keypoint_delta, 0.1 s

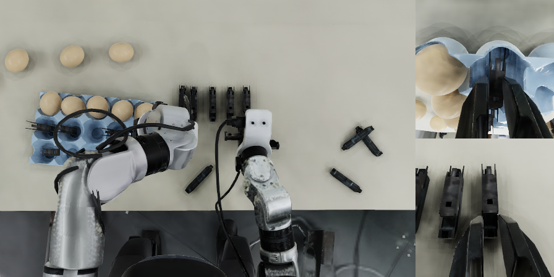R 131 855 193, -2 57 82, 100 2 1, 14. L -87 828 148, -37 93 8, -6 6 -100, 13. Camera 864, 6 98 17, 100 -6 0

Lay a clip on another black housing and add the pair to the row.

R500500500486500500514500500 L501500500500499511499501485
